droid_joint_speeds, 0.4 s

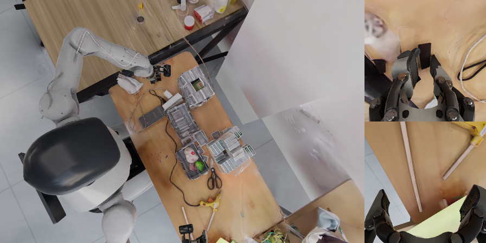R joints -175 -35 160 -102 -101 -57 -19, 160 -566 123, 21 18 -96, 95 -29 15, 121. L joints -1 -37 38 -89 -2 7 -32, 408 321 12, 19 -9 -98, -47 -88 -1, 15. Camera 335 -121 1347, 6 9 -99, 87 -50 0

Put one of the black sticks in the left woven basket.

[0.00, 0.00, 0.00, 0.00, 0.00, 0.00, 0.00, 0.00, -0.36, 0.25, -0.01, -0.36, 0.04, 0.04, -0.32, 1.00]
